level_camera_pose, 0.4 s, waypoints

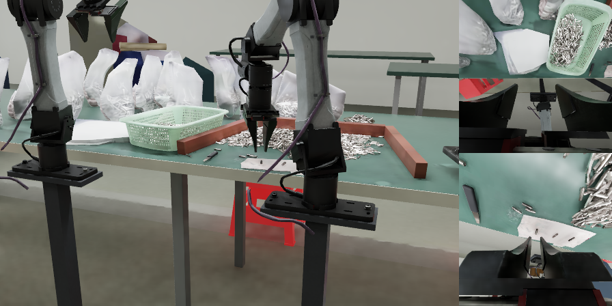R 76 296 1073, -2 100 4, 100 1 8, 20. L -359 40 1280, 16 88 44, 94 1 -35, 87. Camera 340, 0 28 96, 100 0 0
R519574518498600504600501508020 L410510570516588544594501465087

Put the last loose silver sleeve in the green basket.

R507570532493599510574498567020
